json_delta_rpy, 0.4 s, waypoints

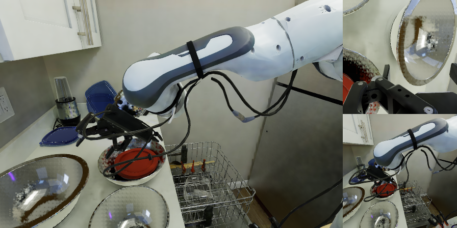R 642 -351 198, 65 1 -76, 75 5 65, 88. Camera 533 105 505, -26 -87 -41, -96 28 2

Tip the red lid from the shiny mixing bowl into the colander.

{"arm": {"position": {"x": -25.6, "y": 7.4, "z": 18.9}, "rotation": {"roll": 1.3, "pitch": 1.0, "yaw": 0.7}}}
